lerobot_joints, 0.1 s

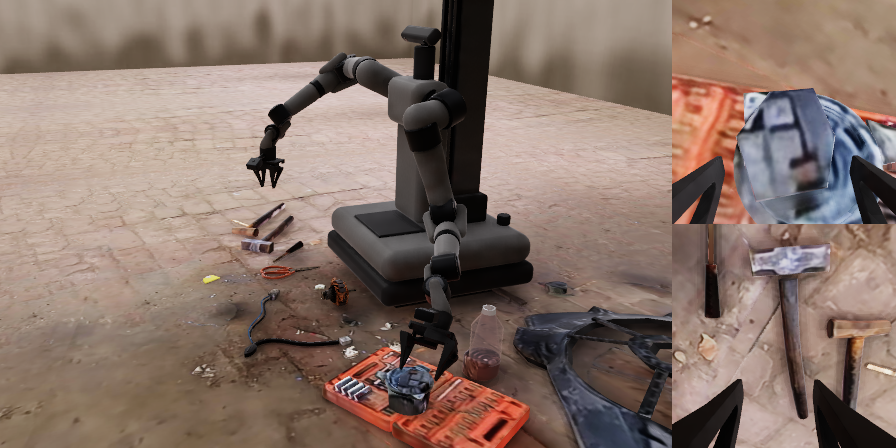R joints -27 90 -41 -110 26 43 -44, 342 -449 227, 3 3 -100, 70 -71 0, 43. L joints 16 9 60 -96 4 38 -25, 290 626 111, 60 48 -64, 64 -76 3, 77. Camera 868 1701 882, -32 -88 -34, -94 34 0
{"right_j1.pos": -26.9, "right_j2.pos": 90.1, "right_j3.pos": -41.0, "right_j4.pos": -109.7, "right_j5.pos": 26.1, "right_j6.pos": 43.0, "right_j7.pos": -44.1, "right_grip.pos": 48, "left_j1.pos": 16.3, "left_j2.pos": 9.2, "left_j3.pos": 59.7, "left_j4.pos": -95.8, "left_j5.pos": 4.0, "left_j6.pos": 37.6, "left_j7.pos": -25.1, "left_grip.pos": 86}

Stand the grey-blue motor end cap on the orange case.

{"right_j1.pos": -26.8, "right_j2.pos": 90.1, "right_j3.pos": -41.2, "right_j4.pos": -109.8, "right_j5.pos": 26.1, "right_j6.pos": 42.9, "right_j7.pos": -44.1, "right_grip.pos": 50, "left_j1.pos": 16.5, "left_j2.pos": 9.1, "left_j3.pos": 59.5, "left_j4.pos": -95.7, "left_j5.pos": 3.9, "left_j6.pos": 37.8, "left_j7.pos": -25.0, "left_grip.pos": 95}
